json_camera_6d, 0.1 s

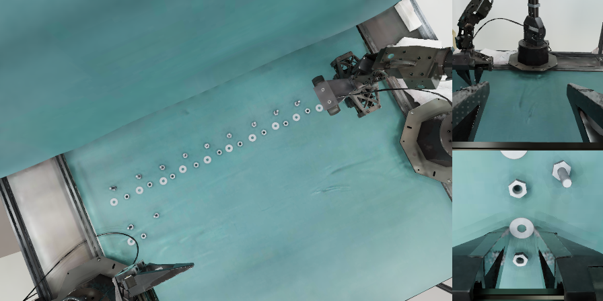R 309 -148 767, 0 10 99, -43 -90 9, 19. L -45 209 433, 89 -45 2, 45 89 -10, 62. Camera 760, 0 -11 -99
{"right": {"position": [0.309, -0.148, 0.767], "rotation": [-0.904, 0.425, -0.044, -0.428, -0.899, 0.092], "gripper": 0.019}, "left": {"position": [-0.045, 0.209, 0.433], "rotation": [-0.030, -0.096, -0.995, 0.448, 0.889, -0.099], "gripper": 0.062}}

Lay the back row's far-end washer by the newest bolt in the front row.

{"right": {"position": [0.310, -0.148, 0.760], "rotation": [-0.904, 0.425, -0.043, -0.427, -0.898, 0.102], "gripper": 0.000}, "left": {"position": [-0.045, 0.209, 0.433], "rotation": [-0.031, -0.095, -0.995, 0.448, 0.889, -0.099], "gripper": 0.062}}
